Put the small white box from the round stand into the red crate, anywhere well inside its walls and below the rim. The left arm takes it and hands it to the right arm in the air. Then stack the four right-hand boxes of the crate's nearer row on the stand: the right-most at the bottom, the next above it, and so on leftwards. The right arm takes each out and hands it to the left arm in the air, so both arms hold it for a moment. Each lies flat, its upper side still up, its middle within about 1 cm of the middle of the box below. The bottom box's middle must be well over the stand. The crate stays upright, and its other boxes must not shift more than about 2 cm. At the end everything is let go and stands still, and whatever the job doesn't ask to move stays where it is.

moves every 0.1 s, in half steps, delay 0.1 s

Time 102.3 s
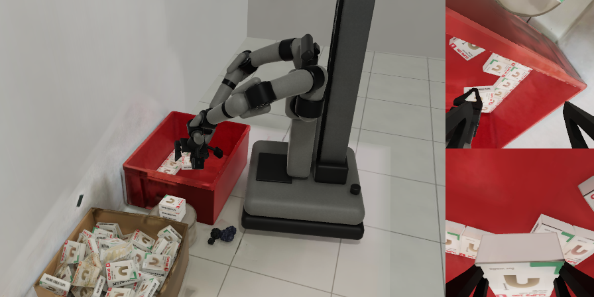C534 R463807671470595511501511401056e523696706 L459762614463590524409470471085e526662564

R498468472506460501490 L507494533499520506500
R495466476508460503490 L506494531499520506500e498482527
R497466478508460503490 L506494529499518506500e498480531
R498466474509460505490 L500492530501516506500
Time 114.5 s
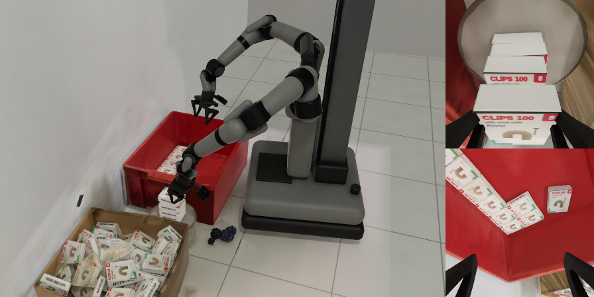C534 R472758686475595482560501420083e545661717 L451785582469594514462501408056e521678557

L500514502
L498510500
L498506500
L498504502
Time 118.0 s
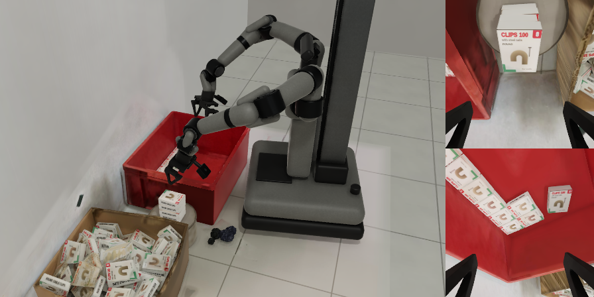C534 R472758686475595482560501420083e545661717 L452758583467593514461500408085e532664554

L508504501
L504502501
hold
hold
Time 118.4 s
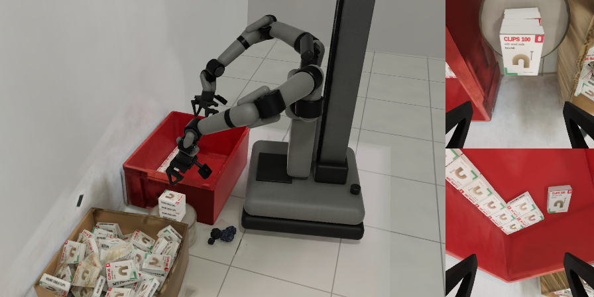C534 R472758686475595482560501420083e545661717 L453759583468594515462501408085e532664553

hold
hold
hold
hold
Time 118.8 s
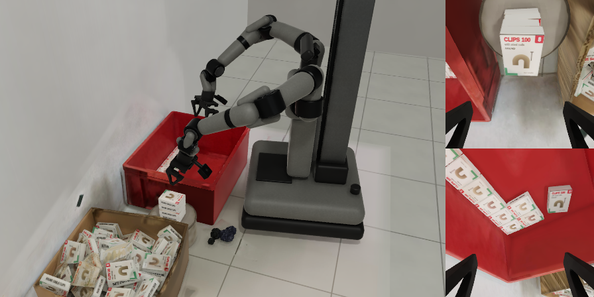C534 R472758686475595482560501420083e545661717 L453759583468594515462501408085e532664553

hold
hold
hold
hold
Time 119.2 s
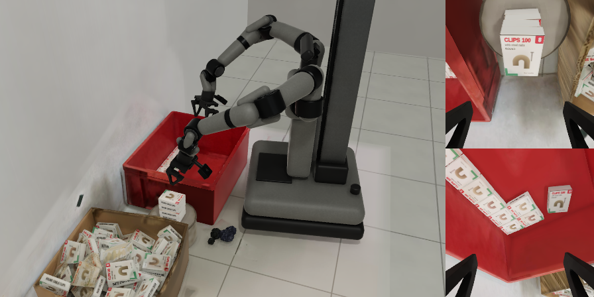C534 R472758686475595482560501420083e545661717 L453759583468594515462501408085e532664553

hold
hold
hold
hold
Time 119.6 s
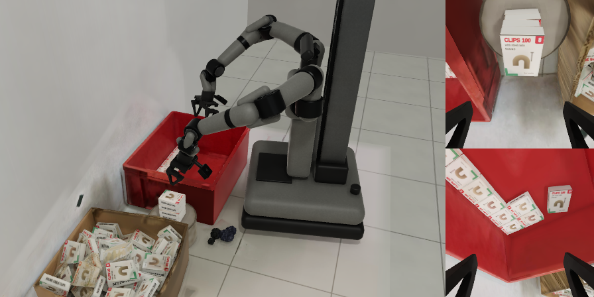C534 R472758686475595482560501420083e545661717 L453759583468594515462501408085e532664553

done
